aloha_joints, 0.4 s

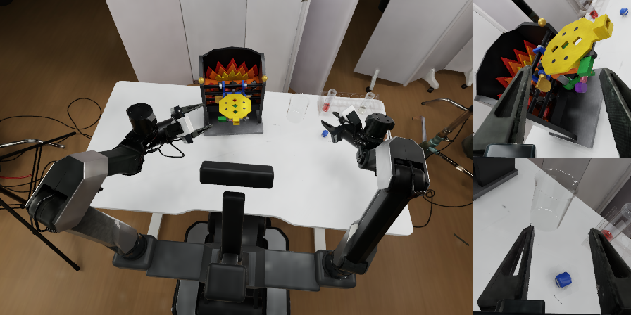R joints -9 114 -43 -48 42 -30, 447 -296 161, 79 54 -29, 61 -75 25, 46. L joints -21 87 -38 -41 -31 44, 315 114 291, 60 -79 -12, -65 -40 -65, 58. Camera -163 -15 902, 50 3 -87, 8 -100 1
[-0.371, 1.525, -0.659, -0.720, -0.537, 0.771, 0.61, -0.159, 1.984, -0.742, -0.835, 0.728, -0.528, 0.49]

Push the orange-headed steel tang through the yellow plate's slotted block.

[-0.380, 1.479, -0.714, -0.598, -0.504, 0.636, 0.62, -0.251, 2.081, -0.712, -0.919, 0.716, -0.482, 0.49]
